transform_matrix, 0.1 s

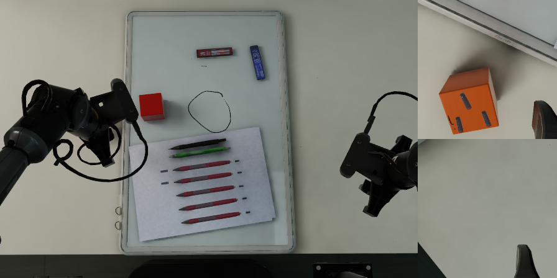R 217 -352 125, 0 -1 -100, 85 -53 1, 39. L 333 186 110, 2 0 -100, -92 -39 -2, 16. Camera 164 -17 865, 19 -2 -98, -4 -100 1
right matrix: 0.527 0.850 0.002 0.217 0.850 -0.527 -0.006 -0.352 -0.004 0.005 -1.000 0.125; gripper: 0.039
left matrix: 0.393 -0.919 0.020 0.333 -0.920 -0.393 -0.002 0.186 0.010 -0.018 -1.000 0.110; gripper: 0.016

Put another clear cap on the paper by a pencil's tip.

right matrix: 0.526 0.850 0.002 0.217 0.850 -0.526 -0.007 -0.352 -0.005 0.005 -1.000 0.125; gripper: 0.040
left matrix: 0.443 -0.897 0.011 0.357 -0.897 -0.443 -0.001 0.220 0.006 -0.010 -1.000 0.119
